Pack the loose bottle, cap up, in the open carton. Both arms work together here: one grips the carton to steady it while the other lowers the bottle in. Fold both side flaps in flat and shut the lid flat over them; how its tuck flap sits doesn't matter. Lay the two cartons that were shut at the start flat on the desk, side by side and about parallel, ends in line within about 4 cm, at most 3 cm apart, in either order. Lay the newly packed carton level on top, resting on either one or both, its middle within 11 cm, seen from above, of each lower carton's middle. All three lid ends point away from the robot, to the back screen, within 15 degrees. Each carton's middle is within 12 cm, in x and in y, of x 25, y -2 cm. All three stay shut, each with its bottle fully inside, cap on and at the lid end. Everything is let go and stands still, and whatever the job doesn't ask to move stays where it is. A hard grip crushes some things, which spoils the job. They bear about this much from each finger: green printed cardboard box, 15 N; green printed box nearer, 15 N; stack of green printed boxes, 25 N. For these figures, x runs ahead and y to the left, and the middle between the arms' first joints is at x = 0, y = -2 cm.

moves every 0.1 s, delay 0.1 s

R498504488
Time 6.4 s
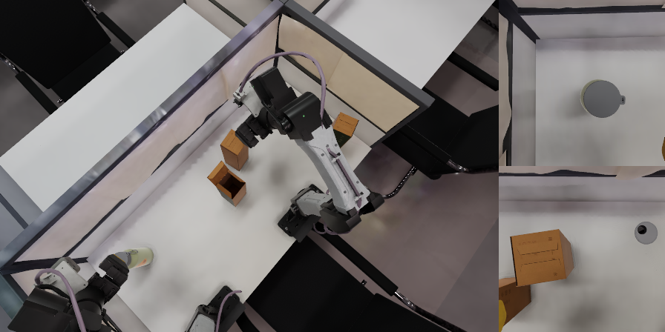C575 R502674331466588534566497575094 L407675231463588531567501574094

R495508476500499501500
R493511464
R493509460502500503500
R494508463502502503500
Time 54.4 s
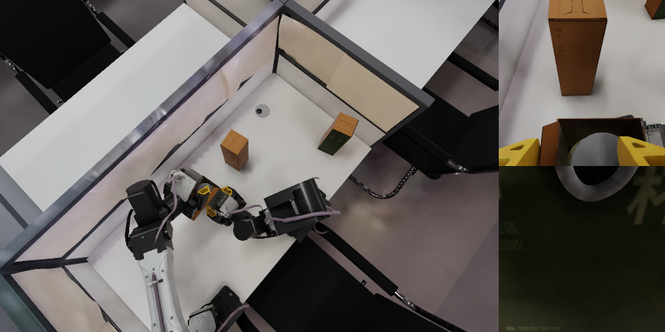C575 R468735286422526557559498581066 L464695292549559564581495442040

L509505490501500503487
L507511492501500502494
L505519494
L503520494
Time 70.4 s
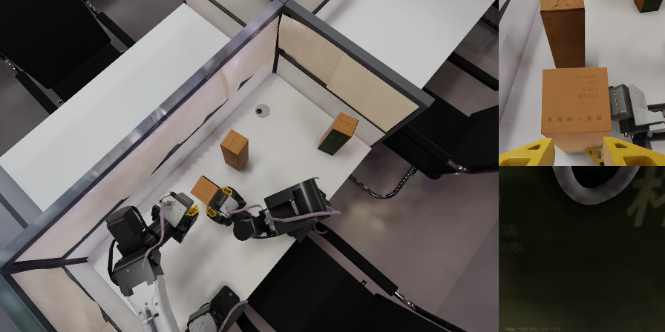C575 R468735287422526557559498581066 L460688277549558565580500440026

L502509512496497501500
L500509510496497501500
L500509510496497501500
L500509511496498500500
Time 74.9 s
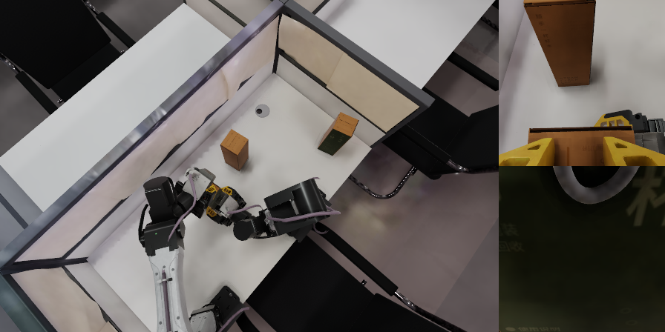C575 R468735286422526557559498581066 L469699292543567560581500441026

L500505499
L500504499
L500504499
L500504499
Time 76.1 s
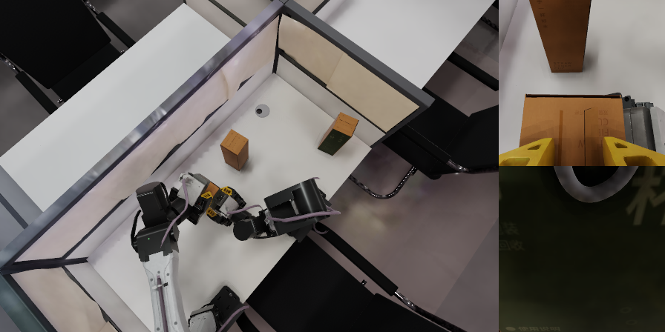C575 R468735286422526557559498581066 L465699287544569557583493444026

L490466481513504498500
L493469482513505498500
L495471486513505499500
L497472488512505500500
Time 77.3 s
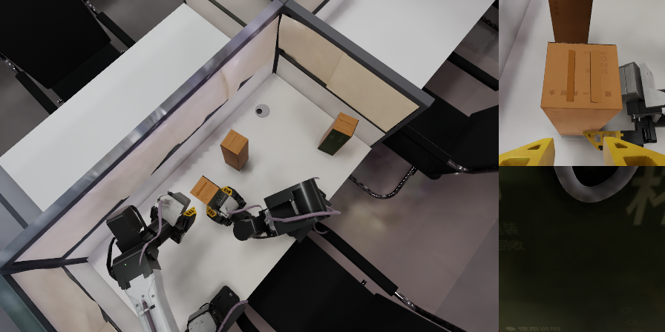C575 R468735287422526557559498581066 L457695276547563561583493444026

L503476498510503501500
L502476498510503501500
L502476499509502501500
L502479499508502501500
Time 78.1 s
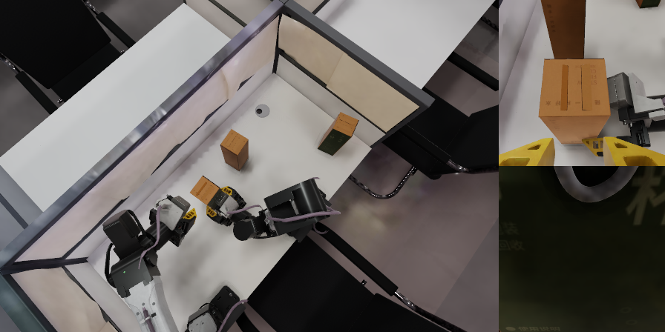C575 R468735287422526557559498581066 L458690275549558565581497441026

L498496502
L499498501
hold
hold
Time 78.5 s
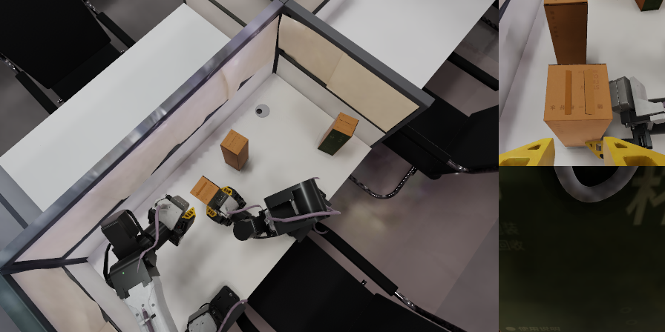C575 R468735287422526557559498581066 L457688275549558566581499441026

hold
R500501500500500500527
R500501500500500500527
R501503499500500499514
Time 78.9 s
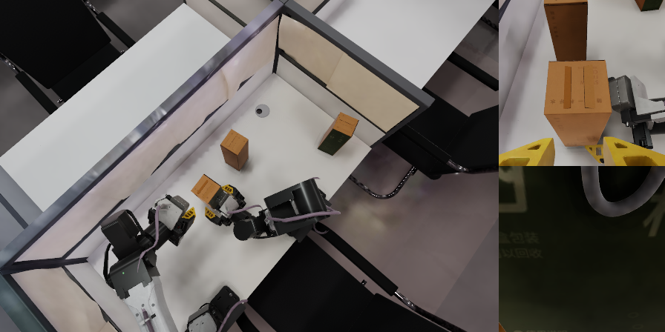C575 R468734287422525558559499580085 L457688275549558566581499441026

R500503499
R500503499
R500503499
R511500491
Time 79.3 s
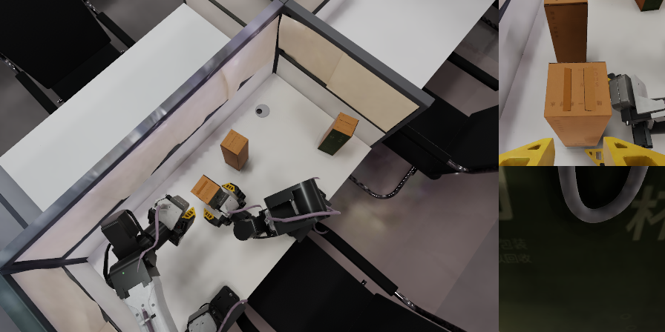C575 R468734287423524558560499580092 L457688275549558566581499441026

R522496483
R532484481498499502500 L499502500500500500519
R539477489496502504500 L499503500500500500519
R535477496495504506500 L499504499500500500510
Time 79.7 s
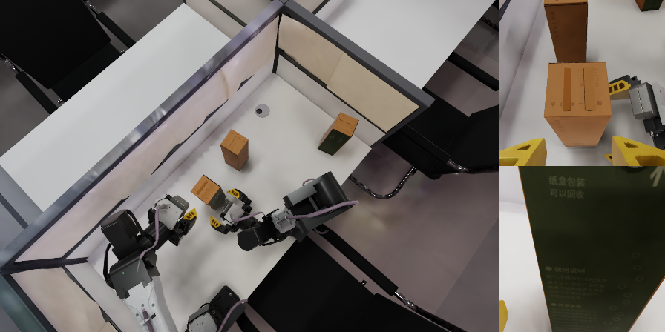C575 R475734281422530555555491583092 L457688275549558566581499441040

R526473510492504507500 L499505499500500500519
R519471521490504504500 L499506499500500500519
R516468525489502502500 L499507499501500499509
R512468523490499499500 L499508498501500499519
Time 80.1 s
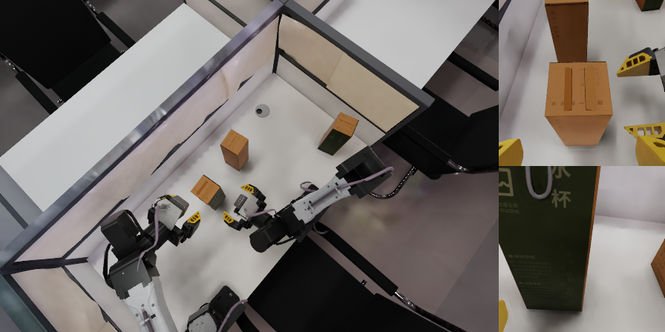C575 R486727285425533557559493581092 L457688275548558566581499441064

R509467519491496497500 L501510497500500498519
R507467517493494495500 L503512496500501498509
R506468515494492494500 L503515495501501497511
R505468514494491493500 L502518494501501496511
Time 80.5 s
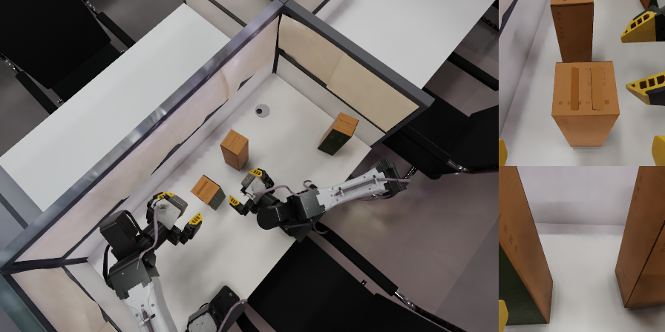C575 R491716296429540558563500577092 L456689276547557568582501442085

R504467513495490493500 L502520493501501495506
R501467511495488494500 L502528491504501494500
R499466511496487494500 L501536489507502492500
R497468510496486493500 L502541486507502490500
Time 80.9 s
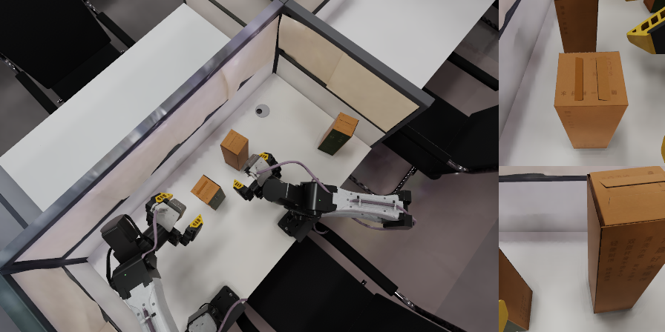C575 R496705306434547558566501575092 L454694275548552571582502443093

R495471510496485494500 L503544485507503489500
R493472511497485495500 L504545484509503489500
R492474511497485496500 L504544484509503488500
R491481504499486498500 L507534486505504489500
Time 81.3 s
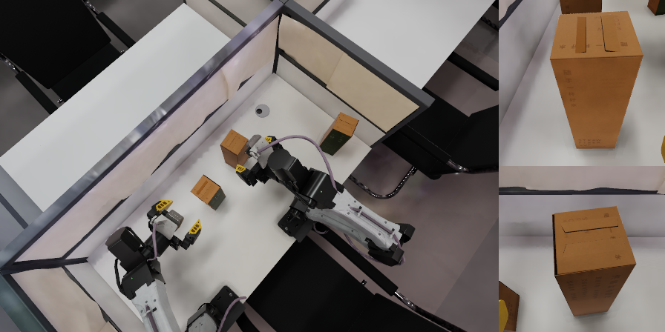C575 R498696315437555555566500576092 L451706273549541577583505444093

R491486500500487499500 L509532487503504489500
R493490499500489500500 L507529490505504491500
R495489502500492500500 L507531489504503490500
R496491501500493500500 L508530488502502490500
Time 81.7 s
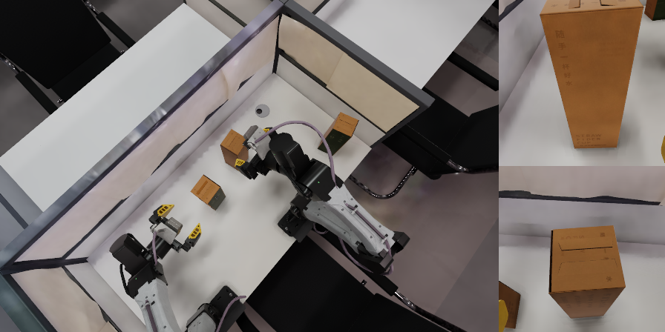C575 R497692318435558550561500580092 L450714271553532579582505443093

R496492500500493500500 L509524489501502491500
R496492499501494501500 L509520489500502491500
R496493498501494501500 L510517493498502492500
R496494497501495501500 L512515496498501492500
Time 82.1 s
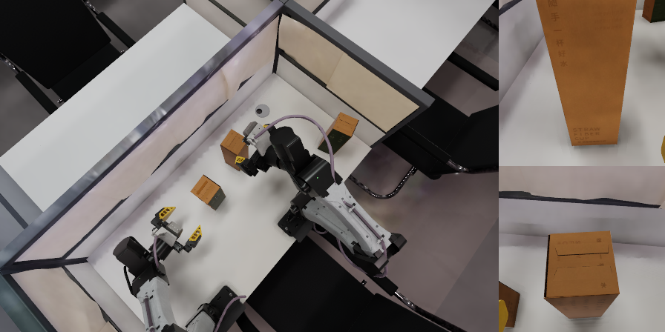C575 R497691319435559548559500581092 L450719270554527580582505442093

R497494497501496501500 L513514498497501493500
R497495497501496501500 L516516498495501491500
R497495497501496501500 L517517498494502492500
R497495497501496501500 L514516496493501492500
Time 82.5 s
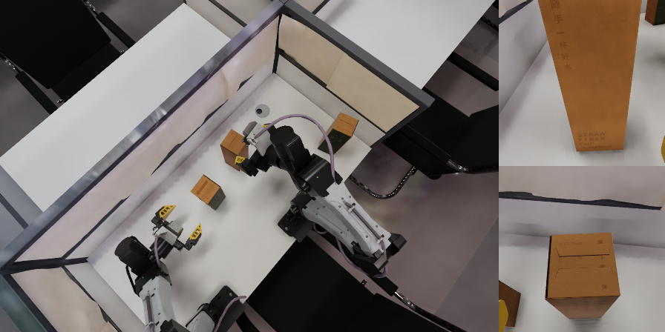C575 R497691319434559547558500582092 L450719272554524580582507443093

R498497498 L512516494494500493500
R499498498 L510515494495500494500
L510515493494501494500
L510515493494501495500
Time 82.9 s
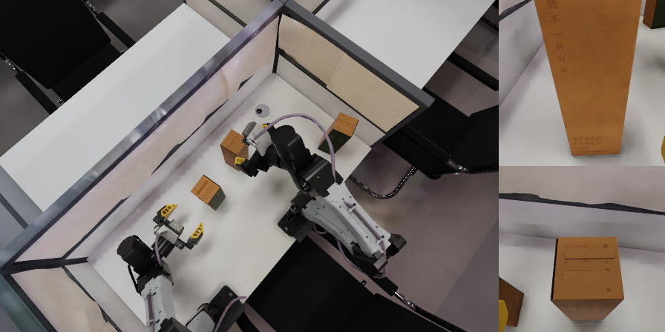C575 R497690318432558545555500583092 L451719272555524580582505443093

L509514494495501496500
L508511495497501497500
L505508497
L502503499
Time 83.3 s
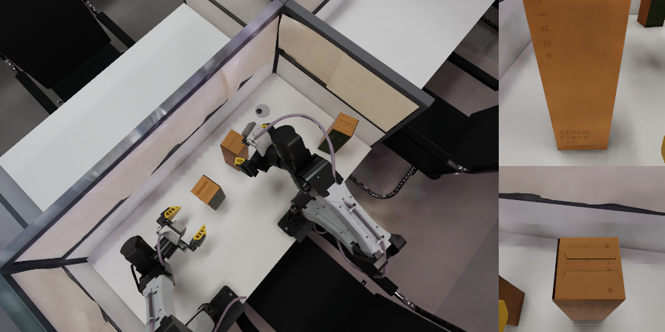C575 R496690318432558545555500584092 L453723271556525579581499442093

hold
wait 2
R495510504
R490521508501500502500
R486535511 L505503509
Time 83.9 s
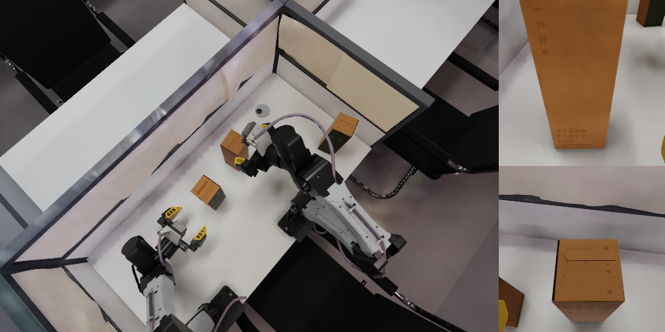C575 R496689319431555546555499584092 L454723270557525579581499442093

R487552510498500499500 L511505518
R486553508497500499500 L517510524497500498500
R487552505497500500500 L518513525494499495500
R487550504498500500495 L517514526493497495500
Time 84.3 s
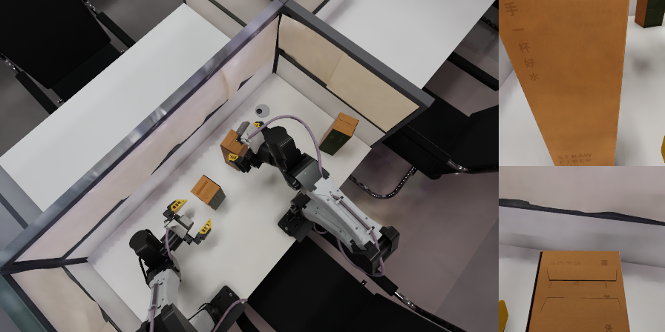C575 R490699324429551548555498584092 L459723277559523578579506438093

R488551504498501500495 L515514526493496496500
R491546502497501499495 L511512522494495497495
R495540500496501499495 L505509520495495498495
R498528498497501499495 L499504514497495499495
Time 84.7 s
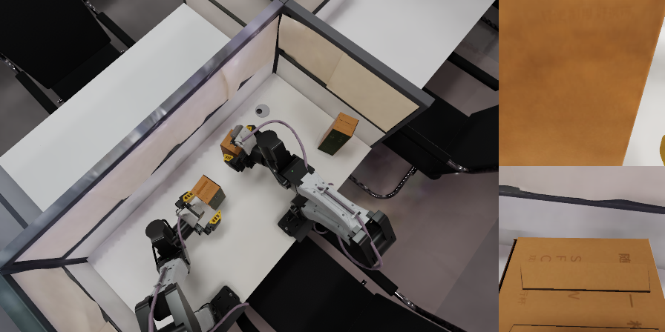C575 R485711327427549547554499584085 L466728283560524576578500438090

R500521496497501498495 L495499511499496500495
R501516495497501498495 L493495509501497501495
R502514496497501498495 L494495508502498501495
R502513496498501499495 L494494508502498501495
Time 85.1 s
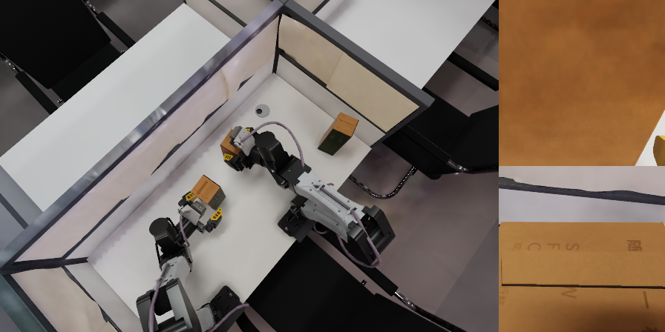C575 R485713327427550547554499584078 L466730285559526577580497440083

R502513496498501499495 L495494507502499501495
R501511496498501499495 L496495506502499501495
R501506498499501499495 L497496505501499501495
R500502500499501500495 L497498503501499501495
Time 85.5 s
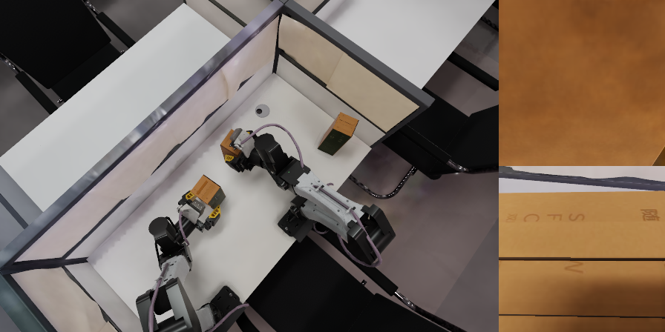C575 R485716326428551547554500584071 L466729286558525577580498440076

R500501500500500500495 L498498502501499501495
L499499501500500500495
L499500501500500500495
L500499501500500500495
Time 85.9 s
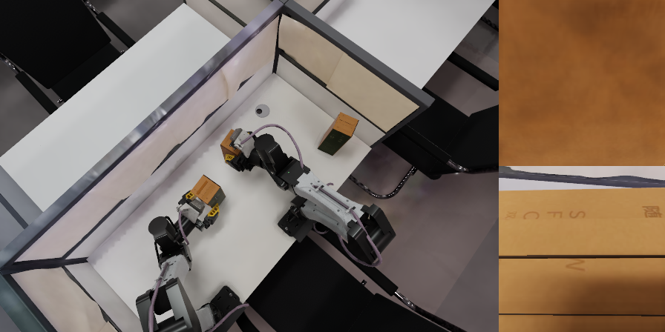C575 R485716326428551547555500584066 L465728287558525578581499441068

L500501499
hold
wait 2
R501501500500500499495 L500501499500500500495
R501501500500500500495 L500501499500500500495
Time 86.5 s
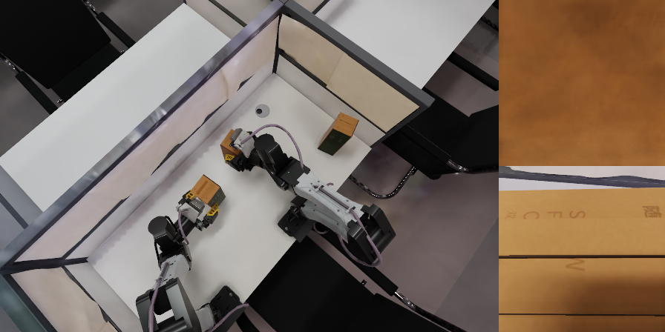C575 R485716326428551547555500584066 L465728287558525578581499441066

R501501500500500500495 L501501499500500500495
R501501500500500500508 L501501499500500500508
hold
L500486499
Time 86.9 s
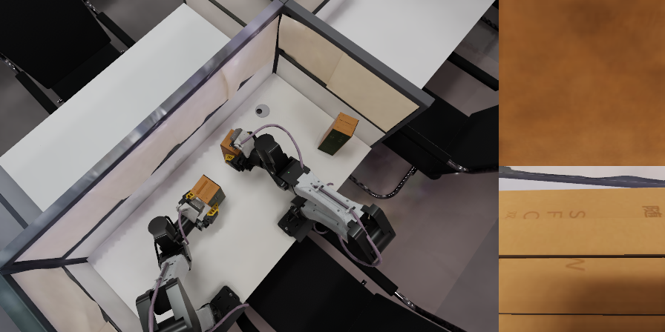C575 R485716326428551547555500584065 L465728287558525578581499441065

L500471499
L495462492496495503500
L490454488496491508500
L485453488498488513500
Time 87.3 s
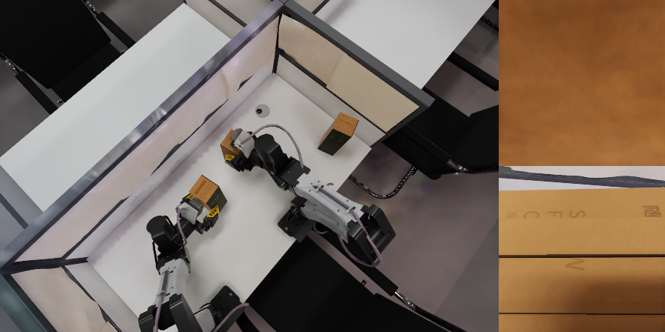C575 R485716326428551547555500584066 L466726283556534575582487445066

L479455491500486517500
L477462491498485517500
L476467489496484516500
L476469490495484515500
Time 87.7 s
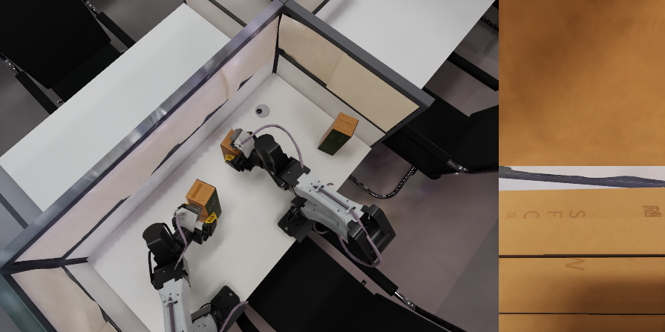C575 R485716326428551547555500584066 L462720275541551575590488459065

L476468490495483514500
L477469490494483513500
L478470490493483511500
L480472490492483509500
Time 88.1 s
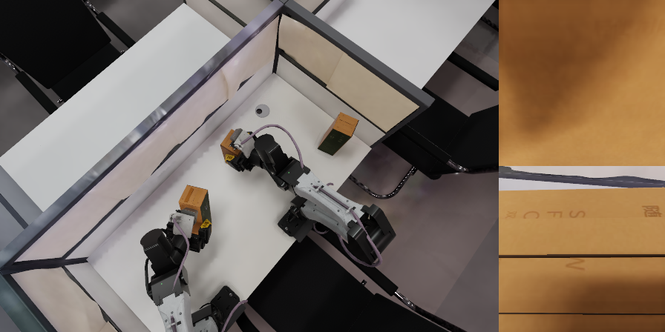C575 R485716326428551547555500584066 L456719268522568570597492477065

L480473490492483508500
R500486500 L480474490492482508500
R500471500 L481474490493482507500
R499469501 L485475496498487506500
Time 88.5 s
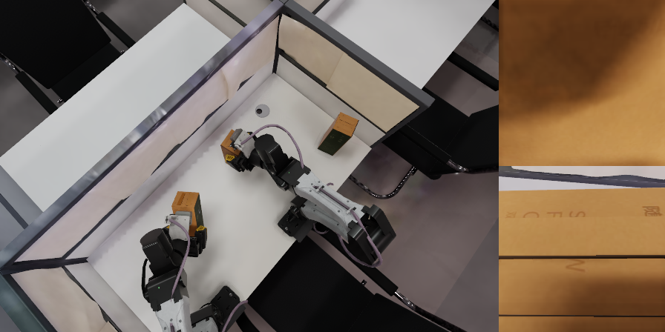C575 R486716325429553546554500584066 L452717261508582557600495494065

R493461493500502500500 L485477496498487505500
R489452483499503498500 L486480493495486503500
R488450486501503501500 L489481496496488503500
R485452485501506503500 L488483498497489503500
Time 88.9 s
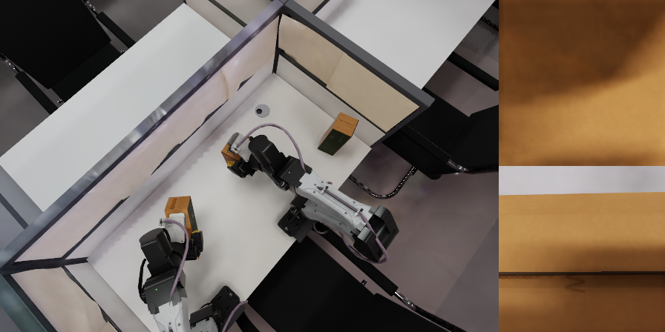C575 R487716319435565539552500585066 L449716257499588547600497508065

R485456480500509500500 L488484496496489502500
R483461473498509498500 L488485494495488501500
R482464474497512499500 L487485494495487501500
R482466475497514499500 L487486494495487501500
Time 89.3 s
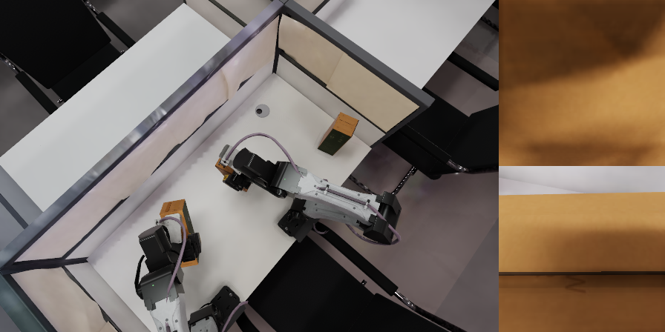C575 R484713306445576534550498586066 L447716253495593536598498518065

R482468475496515500500 L486487494495486501500
R480469473495515500500 L485488493495486501500
R478471471494515501500 L484488492494486500500
R476474469494514501500 L485488492494486500500
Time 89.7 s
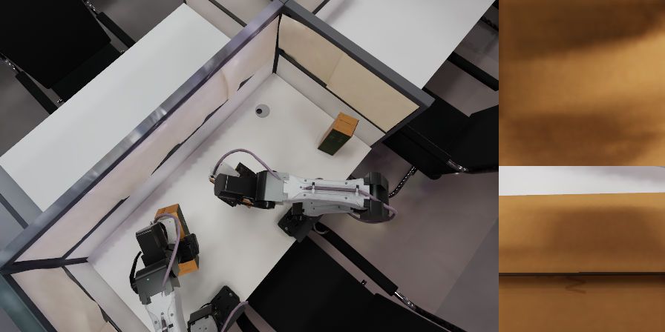C575 R482712294460586531554494584066 L445716249495597524595498530065

R476476467493514501500 L485489493494486500500
R476479465492513500500 L486490492495486499500
R476481463491513500500 L485490492495486499500
R475484460490512500500 L486491491494486498500
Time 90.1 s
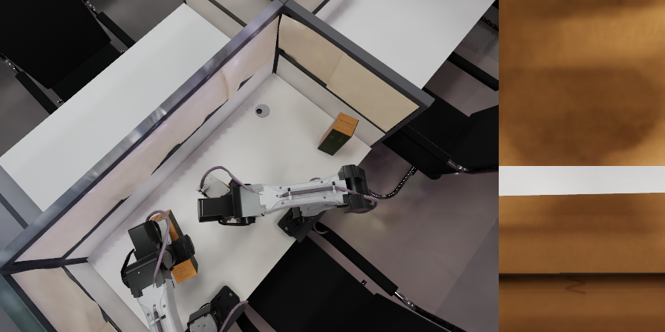C575 R479711282475593528559492580066 L442716245497599512590498543065

R476488457488511499500 L486491491493486498500
R477489458488510499500 L487492491494487498500
R481502471491509502500 L486492489493486497500
R483513483493507505500 L485493486491484495500
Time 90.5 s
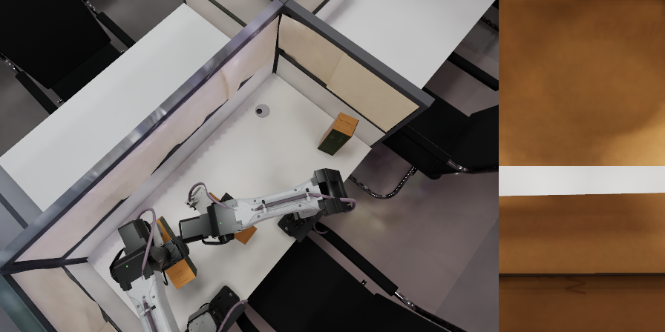C575 R475713270486597521564492577066 L439716241502600501584498555065

R487510492496505506500 L487493491495488498500
R492515497498503502500 L489494493496489498500
R491516499498503502500 L491492493496490497500
R489517500498503502500 L490493492495489496500
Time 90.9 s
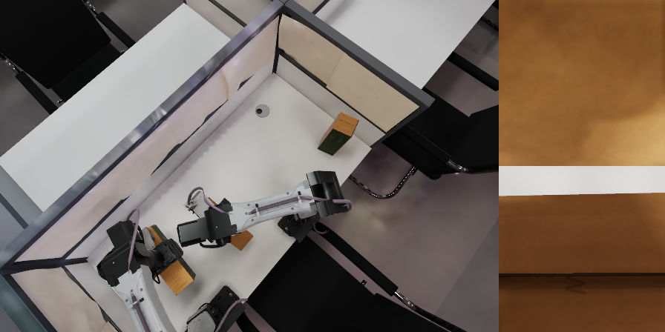C575 R473719268485597518566496575066 L436716236509599491576499565065

R492510500 L492494495498492498500
R490506503497502500500 L494494498500495500500
R488507504496501498500 L496493499501496501500
R487507503495501496500 L497493499500497500500
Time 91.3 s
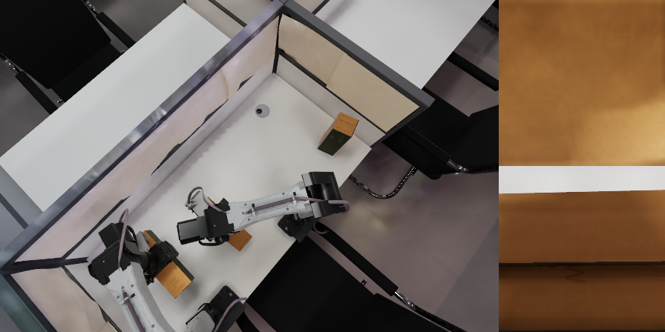C575 R472722269485598517568497574066 L434716234513598487571500570065

R487505501495500496500 L497493499500497500500
R488503500495498497500 L497493499500497500500
R487501499494498498500 L496493499501497500500
R487501499494498498500 L496493499501497500500
